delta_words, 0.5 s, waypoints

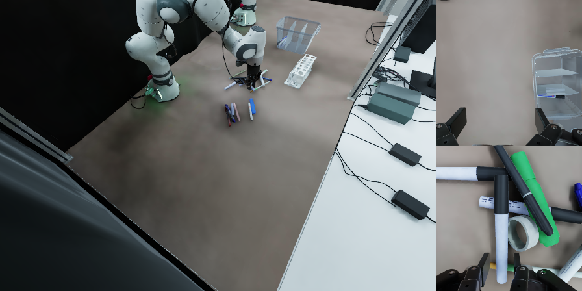R 162 832 991, -1 100 0, 77 1 64, 34. L 670 384 1560, 3 100 6, -61 7 -79, 88. Camera 862, -5 83 55, 100 6 0

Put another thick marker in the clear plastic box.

R left 1 up 1 near 1 tipaway 0 close 34
